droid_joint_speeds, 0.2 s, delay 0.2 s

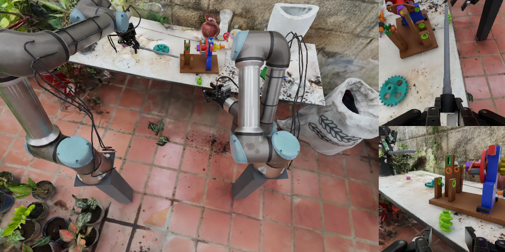R joints 88 -31 152 -283 -57 172, 413 -145 44, 82 51 -26, 53 -85 -3, 51. L joints 71 -76 95 -117 -116 -91, 579 228 189, -3 -45 -89, -94 31 -12, 23. Camera -341 3 944, 49 -4 -87, -4 -100 2

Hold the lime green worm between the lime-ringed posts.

[0.00, 0.00, 0.00, 0.00, 0.00, 0.00, 0.40, 0.02, 0.19, 0.15, -0.31, 0.01, 0.01, 1.00]
